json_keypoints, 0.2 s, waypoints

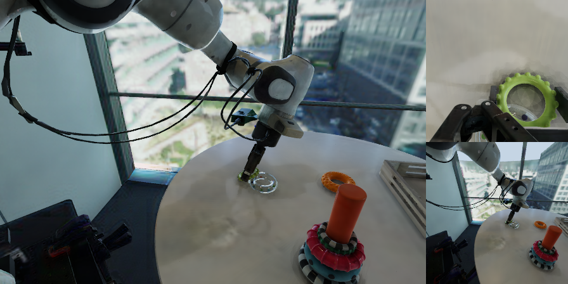R 638 -38 17, -33 16 -93, 82 54 -20, 66. Camera 204 -434 436, 54 70 -47, 79 -62 -1
{"arm": {"points": [677.7, -57.7, 128.7, 602.3, -61.4, 26.0, 672.8, -14.9, 8.7]}}

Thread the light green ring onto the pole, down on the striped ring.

{"arm": {"points": [683.4, -69.5, 167.5, 621.6, -66.2, 62.2, 656.8, -38.3, 52.5]}}
